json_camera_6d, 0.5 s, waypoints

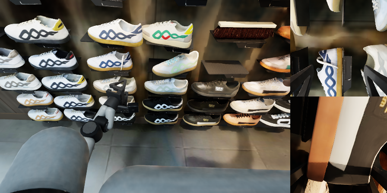R 548 -362 441, -7 -69 72, -25 -68 -69, 77. L -91 -41 653, 40 -68 62, 1 68 73, 73. Base. Camera 622, 0 -68 -73
{"right": {"position": [0.548, -0.362, 0.441], "rotation": [-0.967, 0.225, 0.122, -0.246, -0.684, -0.686], "gripper": 0.077}, "left": {"position": [-0.091, -0.041, 0.653], "rotation": [0.918, 0.286, -0.274, 0.008, 0.679, 0.734], "gripper": 0.073}, "base": [0.000, 0.000, 0.000]}

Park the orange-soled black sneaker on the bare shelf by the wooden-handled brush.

{"right": {"position": [0.550, -0.380, 0.463], "rotation": [-0.967, 0.223, 0.126, -0.247, -0.684, -0.687], "gripper": 0.057}, "left": {"position": [-0.091, -0.041, 0.653], "rotation": [0.919, 0.284, -0.273, 0.008, 0.679, 0.734], "gripper": 0.074}, "base": [0.000, 0.000, 0.000]}
